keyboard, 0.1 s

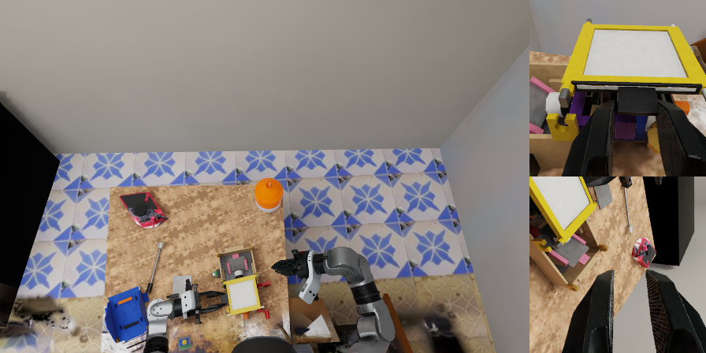R 48 932 197, -87 50 0, -49 -85 21, 18. L -102 1067 140, 97 16 20, 21 -3 -98, 23. Camera 1146, 1 90 44, 100 -2 0

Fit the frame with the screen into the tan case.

L> f2 w1 x23
